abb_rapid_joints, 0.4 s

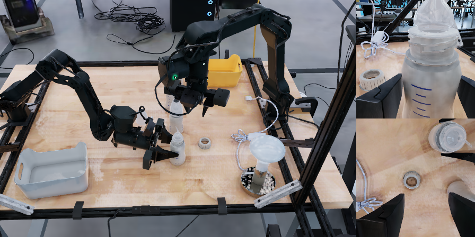R joints 28 106 99 -82 -1 -40, -153 -154 178, 0 -2 -100, 35 94 -2, 41. L joints -20 141 66 69 -7 0, -191 -97 58, -24 -97 -10, -97 24 1, 46. Camera -873 -73 813, 74 -3 -68, -3 -100 1
T_ROB_R: MoveAbsJ [27.9,106.5,98.5,-82.3,-0.8,-40.5], vmax, fine, tool0;
T_ROB_R: g_MoveTo 41.1;
T_ROB_L: MoveAbsJ [-20.0,141.5,66.5,68.9,-6.6,0.0], vmax, fine, tool0;
T_ROB_L: g_MoveTo 46.4;

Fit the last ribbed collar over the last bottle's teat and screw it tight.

T_ROB_R: MoveAbsJ [28.0,100.1,81.6,-71.7,0.1,-91.4], vmax, fine, tool0;
T_ROB_R: g_MoveTo 43.7;
T_ROB_L: g_MoveTo 0.7;
